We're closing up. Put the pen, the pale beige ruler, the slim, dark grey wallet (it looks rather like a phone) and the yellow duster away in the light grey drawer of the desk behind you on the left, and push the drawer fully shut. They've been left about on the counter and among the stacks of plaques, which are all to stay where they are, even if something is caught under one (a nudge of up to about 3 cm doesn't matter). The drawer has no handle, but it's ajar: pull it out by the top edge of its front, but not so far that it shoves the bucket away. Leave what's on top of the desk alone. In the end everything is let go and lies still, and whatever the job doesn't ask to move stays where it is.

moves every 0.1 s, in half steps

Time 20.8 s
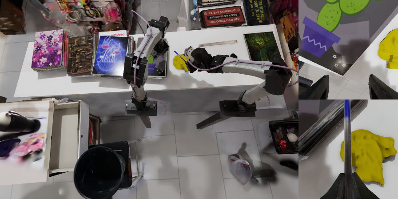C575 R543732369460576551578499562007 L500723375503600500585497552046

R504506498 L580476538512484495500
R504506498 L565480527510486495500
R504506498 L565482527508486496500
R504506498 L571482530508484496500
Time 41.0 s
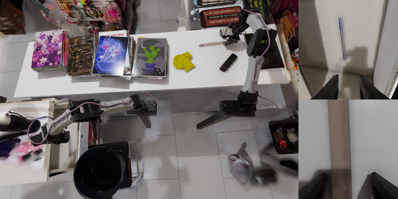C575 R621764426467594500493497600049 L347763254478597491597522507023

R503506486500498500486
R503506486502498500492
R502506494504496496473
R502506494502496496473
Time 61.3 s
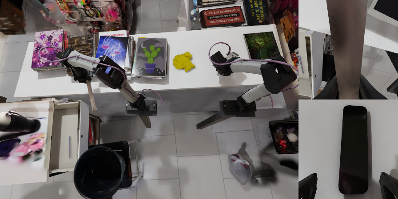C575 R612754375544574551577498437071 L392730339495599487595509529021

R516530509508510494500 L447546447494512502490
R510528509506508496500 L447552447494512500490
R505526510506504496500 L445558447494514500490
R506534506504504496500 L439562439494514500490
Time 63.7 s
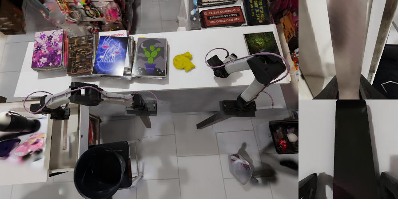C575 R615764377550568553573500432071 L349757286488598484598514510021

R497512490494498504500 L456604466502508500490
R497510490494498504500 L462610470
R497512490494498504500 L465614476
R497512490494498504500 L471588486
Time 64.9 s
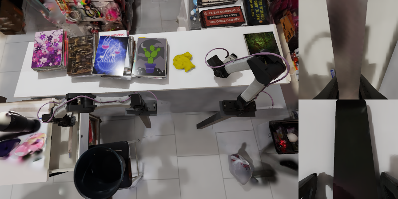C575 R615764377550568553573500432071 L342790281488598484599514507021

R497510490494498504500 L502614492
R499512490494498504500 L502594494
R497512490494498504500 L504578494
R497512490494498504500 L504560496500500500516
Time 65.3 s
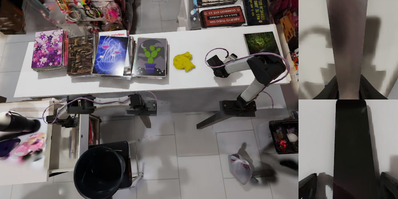C575 R615764377550568553573500432071 L341800280487598484599514507022

R497512490494498504500 L508550496500500500516
R497512490494498504500 L510548497500500498512
R497512490494498504500 L512546497
R497512490494498504500 L514546497
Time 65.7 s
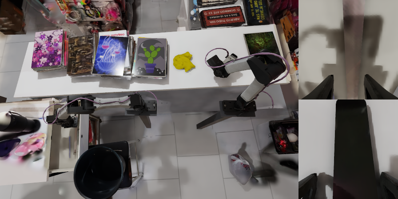C575 R615764377550568553573500432071 L341801280485598484598516507035

R497510490494498504500 L516546497
R497512490494498504500 L512512497
R497512490492498504500 L506468498
R497512490494498504500 L498428498
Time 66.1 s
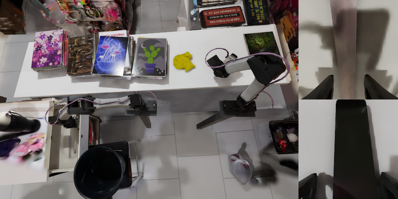C575 R615764377550568553573500432071 L343805280488598484599513508035

R497512490494498504500 L496398500
R497512490494498504500 L490370499
R497512490494498504500 L484356499500500506500
R497510490494498504500 L496358502
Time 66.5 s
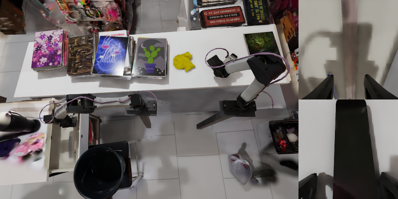C575 R615764377550568553573500432071 L342792280488598484599513508035

R497510490494498504500 L510370505
R497512490494498504500 L516382505
R497512490492498504500 L518408505
R497512490494498504500 L518420507
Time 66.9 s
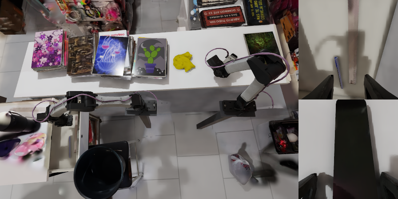C575 R615764377550568553573500432071 L342778280487598484599514507035

R497510490494498504500 L520430507
R497512490494498504500 L518432507
R497512490494498504500 L514430507
R497512490494498504500 L508430506
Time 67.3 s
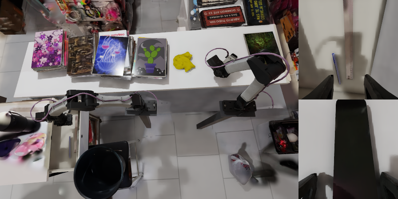C575 R615764377550568553573500432071 L345774281489598485599512508035

R497512490494498504500 L508436506
R497512490494498504500 L508442506
R497510490494498504500 L508444506
R497512490494498504500 L508444506
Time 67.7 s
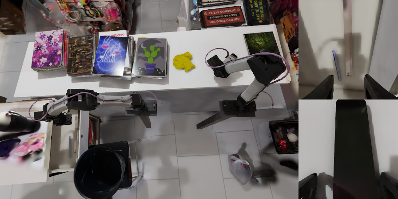C575 R615764377550568553573500432071 L346770281489598485599512508035

R497512490492498504500 L508444506
R497512490494498504500 L506448506
R497512490494498504500 L504454506
R497510490494498504500 L502458506
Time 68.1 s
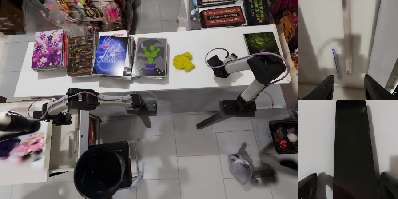C575 R615764377550568553573500432071 L346768281489598485599512508035

R497512490494498504500 L502462506
R497510490494498504500 L500462504
R497512490494498504500 L500462506
R497512490492498504500 L500464504
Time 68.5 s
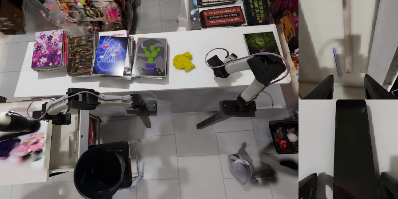C575 R615764377550568553573500432071 L346766281489598485599513508035

R497510490494498504500 L500476504
R497510490494498504500 L502492502
R497512490494498504500 L504506502
R497512490492498504500 L504510500
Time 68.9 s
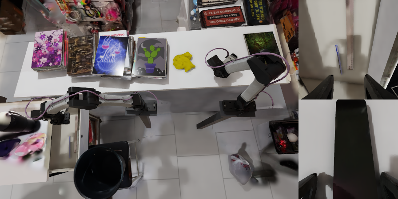C575 R615764377550568553573500432071 L346763281487598484599514507035

R497512490492498504500 L502508500
R497510490494498504500 L500508500
R497510490494498504500 L500506502
R497512490494498504500 L500506500
R497512490494498504500 L500506500
R497512490494498504500 L500506500
R497510490494498504500 L500506500
R497512490494498504500 L500506500
R501510488494498504482 L521496519502498500540
R503510486494498504482 L542486538502496498540
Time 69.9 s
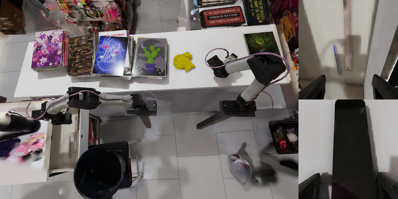C575 R615764377551568554573499432059 L349765282490598485599511509064

R503510484492498504490 L557470553502494500523
R499508486492498506500 L528448543502496508500
R499508486492498506477 L520436541499494514500
R499508486492498506477 L526440541501492512500
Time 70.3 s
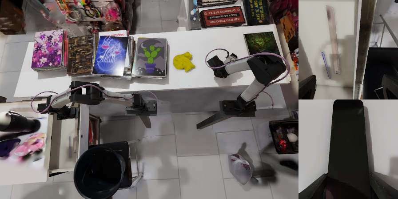C575 R616764377551567554573499432043 L358761290492599486599509510076

R499508488492498506487 L550450549502490506500
R497508488492496506491 L536458538502492506500
R497508488492496506491 L536456542502492506500
R497508488492496506491 L540454544502490506500
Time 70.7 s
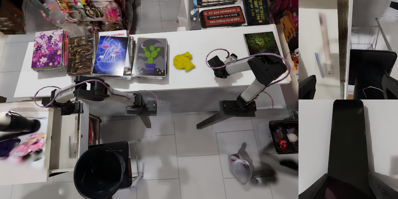C575 R616764377550568554573500432041 L365757296492599487599509513076

R497508490492498504490 L553452551502490504500
R497508490492498504490 L540456540502492504500
R496508492494498502490 L544458540502492504500
R498508492494498502490 L550460543502490502500
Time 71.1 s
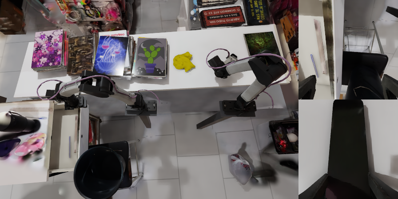C575 R616764376549569554573500432041 L372753304492599487598510516076

R498508492494498502490 L564460549502490500500
R498508492494498502490 L546460540502492500500
R496500492 L548460541502492502500
R496490492 L554462543502490500500
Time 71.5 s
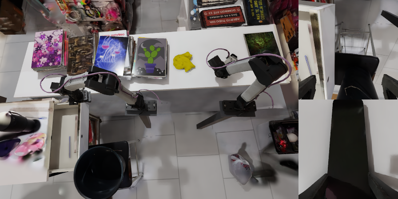C575 R616764376549569553574500432041 L381748312493599488598509519076

R496482494 L568460548502488498500
R498480498 L552464541502492500500
R496468500 L552464539504490500500
R492454500504502496490 L558464541504488498500
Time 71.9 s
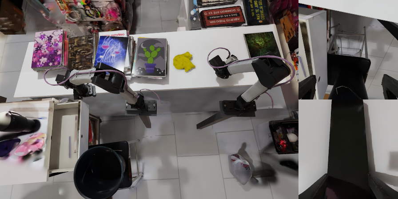C575 R615763373546573549574498433041 L389743319494599489597509523076

R490442499506504496490 L568462548502488496500
R492444506510504495490 L554466539502492498500
R489430509516504493490 L558466539502490498500
R485416511520504491490 L562466537502488496500
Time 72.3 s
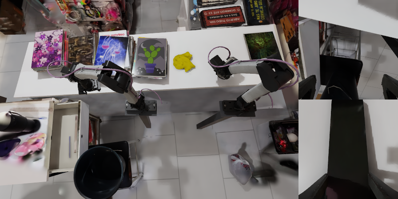C575 R613761369544578544575495434041 L396740326494599491597508525076

R479398511522504491490 L570462546502488496500
R485402525529506489490 L556468537502490498500
R478414537533496490490 L558468535502488498500
R472430541533486490490 L562468535502486496500
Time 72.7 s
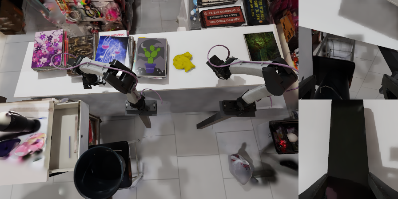C575 R609755364542580542576493436041 L406735334496600492596507528076

R458434546535476490490 L570464542502486496500
R463434552536480492490 L558468535502490496500
R459434554536478494490 L556466533502488498500
R453432558538476496490 L558464537500486498500
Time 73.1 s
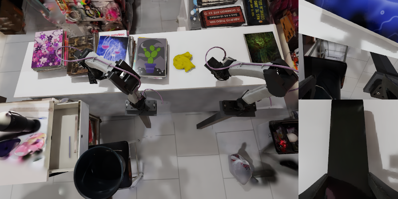C575 R605754363538581545583492444041 L414732341498600493595504531076

R441430557538470498490 L564458545502486500500
R451432558538476498490 L550460537504488500500
R449430559540476498490 L548460537504486502500
R445428559540476498490 L552460539504484502500
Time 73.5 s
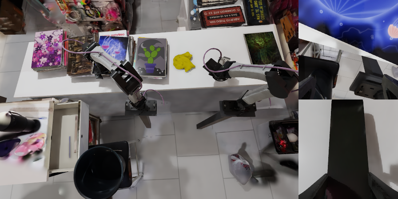C575 R598753363530581550591492459041 L424728348500600493594503534076

R437426559540472500490 L562460549504486500500
R447428559540480502490 L548464537506488500500
R443424561540478504490 L548470533506486500500
R439422561542476504490 L556474533504486502500
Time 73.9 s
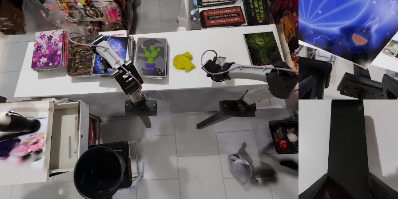C575 R592752363522582553596492472041 L433726355501600494593501537076

R429420560542472506490 L570474542504486502500
R439420561542480506490 L552474535506488502500
R437420561542480506490 L551476529506484502500
R433418561542478508490 L557478529506484502500
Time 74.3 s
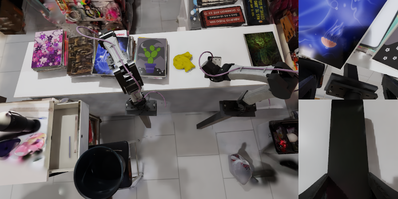C575 R586752363513582555599493487041 L444725361502600494592500540076

R423414560542474510490 L572480534508486502500
R433414563542482510490 L557480527508488500500
R431410562541482512490 L555480523508484500500
R427410562541480512490 L561480523508484502500
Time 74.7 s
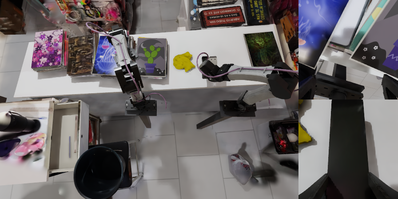C575 R580751363505582556600494500041 L454725365504600495590499543076

R421410560541476514490 L577480528508486502500
R431412560541482514490 L559480523508488502500
R429410560541482514490 L555480525510484501500
R425408560541480514490 L559480529510484501500
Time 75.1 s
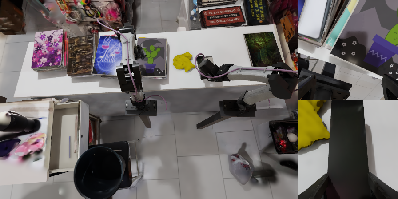C575 R573749363495583556599496516041 L467724367504600495589498546076

R417406560539478516490 L574480534512486501500
R427410560539484516490 L560482531510488501500
R427412560539484514490 L558486531508486500500
R425416558539482514490 L562488533508484500500
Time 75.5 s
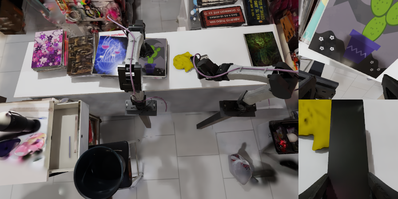C575 R566747363485582555596498530041 L478723370505600498587496549076

R417416558537478514490 L576488536508486500500
R427416558537484516490 L558488531508488500500
R425414560539484516490 L558488533508486500500
R423412560539482516490 L562488533508484500500
